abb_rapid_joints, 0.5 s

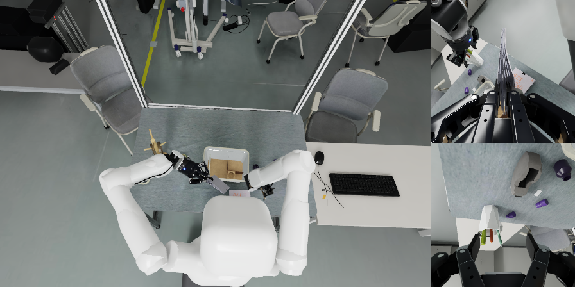R joints -108 -10 148 -111 18 -4 69, 353 -276 194, 24 -63 -73, 95 29 6, 70. L joints -87 38 -110 -93 -80 -31 42, 338 38 271, -30 -83 -47, -63 55 -56, 11. Camera -19 35 1291, 48 -2 -88, 0 -100 2
T_ROB_R: MoveAbsJ [-107.7,-9.7,148.3,-111.0,18.1,-3.7,69.5], vmax, fine, tool0;
T_ROB_R: g_MoveTo 70.3;
T_ROB_L: MoveAbsJ [-86.7,38.1,-110.0,-93.5,-80.3,-30.7,41.6], vmax, fine, tool0;
T_ROB_L: g_MoveTo 10.7;

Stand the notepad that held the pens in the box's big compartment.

T_ROB_R: MoveAbsJ [-101.3,-15.4,144.8,-106.9,20.6,-5.6,61.4], vmax, fine, tool0;
T_ROB_R: g_MoveTo 70.4;
T_ROB_L: MoveAbsJ [-95.0,34.5,-114.0,-94.6,-89.5,-29.5,31.9], vmax, fine, tool0;
T_ROB_L: g_MoveTo 0.0;
